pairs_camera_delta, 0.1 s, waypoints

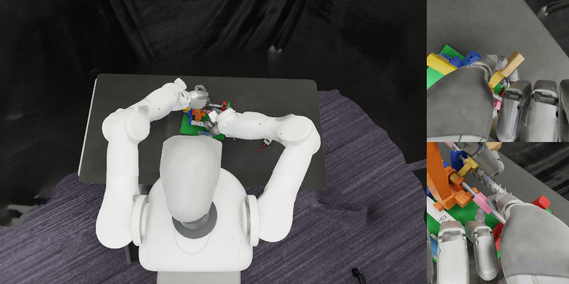R -10 -144 1259, -47 -68 56, 23 -71 -67, 11, tips -35 -89 192, -34 -106 192, -17 -77 100, 3 -78 93, 23 -84 83. L -58 -222 1259, 13 -47 87, 98 18 -5, 12, tips -41 84 194, -40 105 194, -20 75 101, 1 77 96, 18 80 85. Camera 1240, 1 -30 -95

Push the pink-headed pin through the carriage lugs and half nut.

R: position x=-3 y=+0 z=-1 rotation rx=+0.0 ry=-0.7 rz=+0.4 grip=-11 thumb thumb_x=+0 thumb_y=+1 thumb_z=+1 index index_x=+0 index_y=+0 index_z=+0 | L: position x=+0 y=+0 z=+0 rotation rx=-0.3 ry=+0.7 rz=+0.3 grip=-12 thumb thumb_x=+0 thumb_y=+0 thumb_z=+0 index index_x=+0 index_y=+0 index_z=+0 ring ring_x=+0 ring_y=+0 ring_z=+0 little little_x=+0 little_y=+0 little_z=+0
